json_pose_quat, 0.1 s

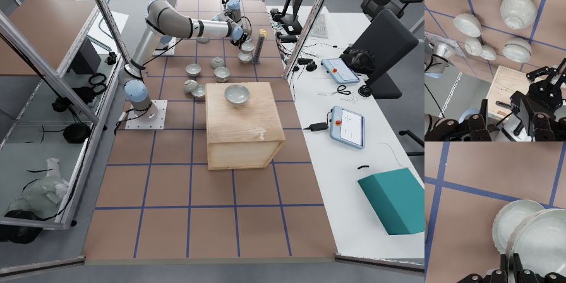R 657 161 143, 28 7 -96, 93 23 29, 10. L 556 343 308, -25 -85 -46, 93 -8 -37, 40. Camera 415 -1128 997, 2 48 -88, 100 -1 2
{"right": {"position": [0.657, 0.161, 0.143], "rotation": [0.088, 0.609, 0.780, 0.117], "gripper": 0.010}, "left": {"position": [0.556, 0.343, 0.308], "rotation": [0.218, 0.559, 0.644, -0.474], "gripper": 0.040}}

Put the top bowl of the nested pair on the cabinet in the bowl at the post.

{"right": {"position": [0.664, 0.172, 0.117], "rotation": [0.090, 0.598, 0.788, 0.119], "gripper": 0.000}}
